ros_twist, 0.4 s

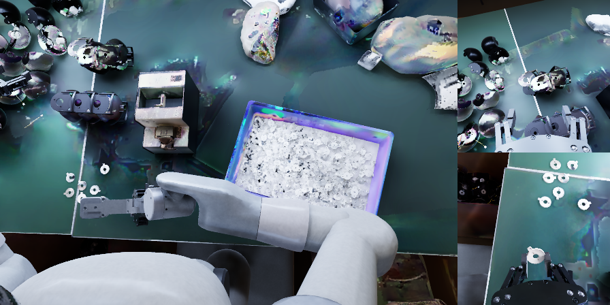R 182 176 71, -2 64 -77, 99 12 8, 26. L 470 415 268, 79 -20 -57, -26 -97 -1, 71. Camera 147 -193 845, 22 16 -96, 3 -99 -16

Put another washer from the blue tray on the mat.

right_twist: {linear: {x: -0.038, y: 0.222, z: -0.066}, angular: {x: 0.15, y: 0.14, z: -0.31}}
right_gripper: {position: 0.015}
left_twist: {linear: {x: 0.000, y: 0.000, z: 0.000}, angular: {x: 0.00, y: 0.00, z: 0.00}}
left_gripper: {position: 0.071}
